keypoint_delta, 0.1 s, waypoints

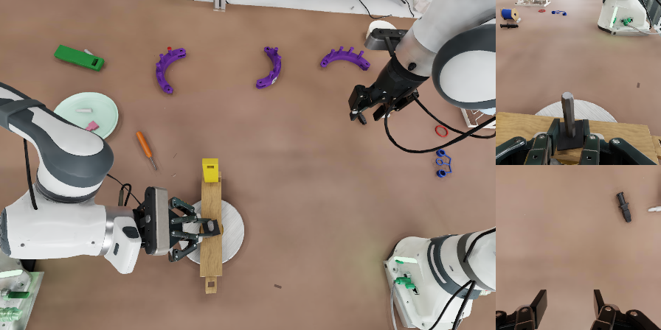R 341 499 354, -1 100 0, 100 1 6, 58. L -35 622 97, 81 57 11, 15 -2 -99, 30. Camera 706, 10 92 39, 99 -10 0

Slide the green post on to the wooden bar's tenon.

R500499500504500501495501501 L486491499500500499502498500
